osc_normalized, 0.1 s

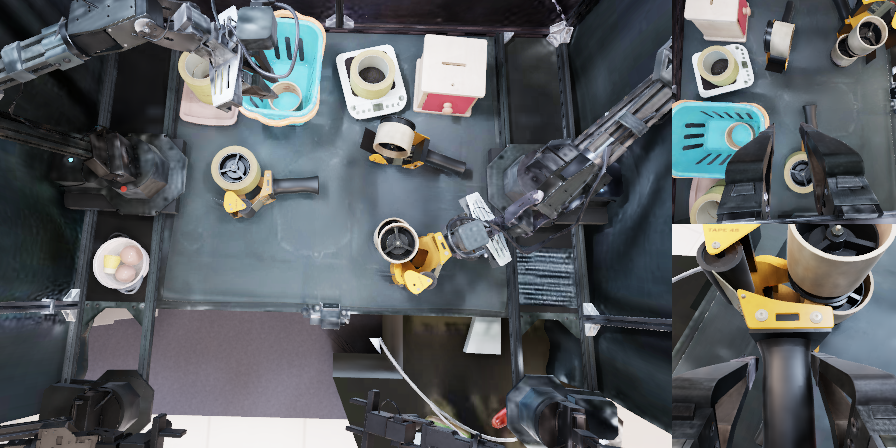R -159 -255 108, -22 53 -82, 91 42 2, 43. L 67 112 341, 1 -61 -79, -100 -4 1, 25. Camera -280 -4 959, 18 0 -98, 3 -100 0

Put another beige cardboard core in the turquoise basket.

[-0.006, 0.019, 0.067, 0.001, 0.003, -0.018, -0.20, 0.000, 0.000, 0.000, 0.000, 0.000, 0.000, 0.26]
